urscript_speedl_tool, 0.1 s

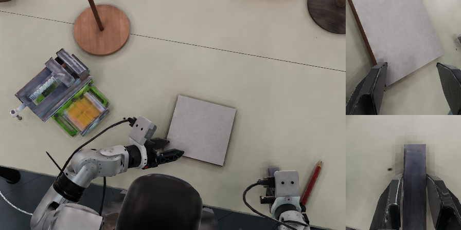R 239 1090 151, -1 74 67, 100 -1 3, 24. L -1 1079 239, 79 53 29, 60 -59 -54, 55. Camera 1117, 0 96 28, 100 0 0

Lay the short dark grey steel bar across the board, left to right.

speedl(in_tool([0.130, -0.098, 0.034, 0.67, -0.03, -0.72]), a=5) # right
rq_move(255) # right
speedl(in_tool([0.000, 0.000, 0.000, 0.00, 0.00, 0.00]), a=5) # left
rq_move(83) # left
